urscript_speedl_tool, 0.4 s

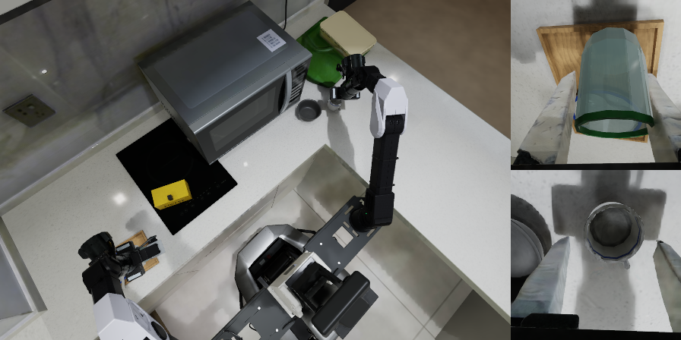R 349 858 635, -2 93 35, 100 1 4, 68. L -381 849 7, -9 98 18, 42 20 -88, 50. Camera 926, 0 94 34, 100 0 0

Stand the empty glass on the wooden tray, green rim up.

speedl(in_tool([0.000, 0.000, 0.000, 0.00, 0.00, 0.00]), a=5) # right
rq_move(79) # right
speedl(in_tool([-0.042, -0.005, 0.004, -0.25, -0.49, 0.40]), a=5) # left
rq_move(233) # left
